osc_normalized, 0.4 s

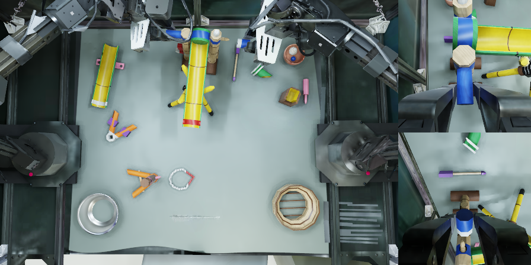R 287 -130 179, 7 26 -96, -99 15 -3, 22. L 314 66 184, -5 -66 -75, -99 12 -4, 17. Camera 3 -2 854, 7 0 -100, 0 -100 0

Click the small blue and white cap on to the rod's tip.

[0.030, 0.060, 0.010, -0.004, 0.011, 0.024, 1.00, 0.000, 0.000, -0.005, 0.000, 0.000, 0.000, 0.90]
